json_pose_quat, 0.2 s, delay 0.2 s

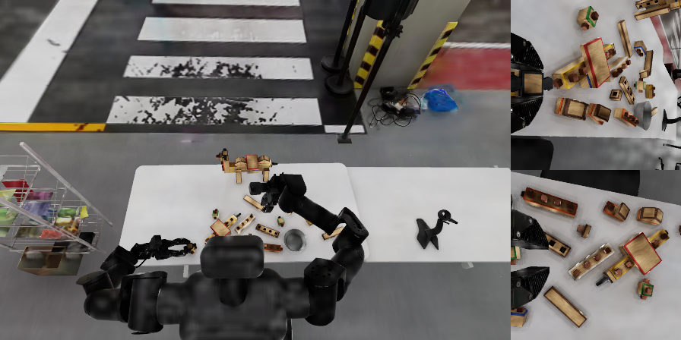R 450 -126 230, -2 27 -96, 99 12 1, 21. L 321 259 65, 23 -83 -50, -97 -26 0, 31. Camera -94 -38 1429, 53 -4 -85, -4 -100 2
{"right": {"position": [0.450, -0.126, 0.230], "rotation": [0.098, -0.658, -0.741, -0.092], "gripper": 0.021}, "left": {"position": [0.321, 0.259, 0.065], "rotation": [0.303, 0.688, -0.527, 0.396], "gripper": 0.031}}

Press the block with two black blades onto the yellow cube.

{"left": {"position": [0.320, 0.259, 0.061], "rotation": [0.303, 0.689, -0.527, 0.396], "gripper": 0.017}}
